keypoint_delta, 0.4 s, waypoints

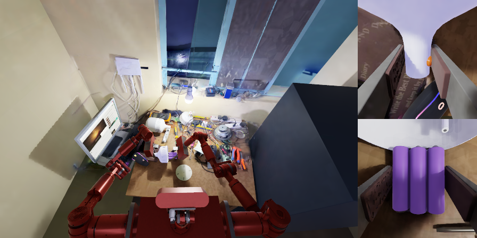R -14 1107 562, -53 85 -5, -11 -1 99, 54. L -155 1063 545, 17 98 -8, 3 -9 -100, 28. Camera 1128, 2 76 65, 100 -3 0

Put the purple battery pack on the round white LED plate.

R514479494497502543507502461 L499501500500502527501497472
